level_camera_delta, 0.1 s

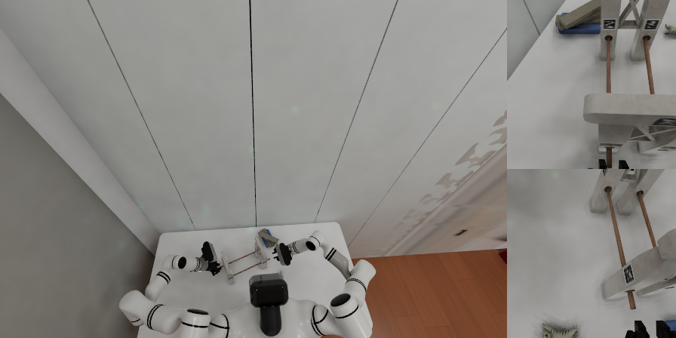R 91 1244 463, -48 87 14, -27 -30 92, 18. L -218 1261 407, 34 91 23, 40 7 -91, 18. Camera 1355, -2 75 66, 100 2 0

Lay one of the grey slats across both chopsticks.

R517489517493516495500 L489490495500500500540
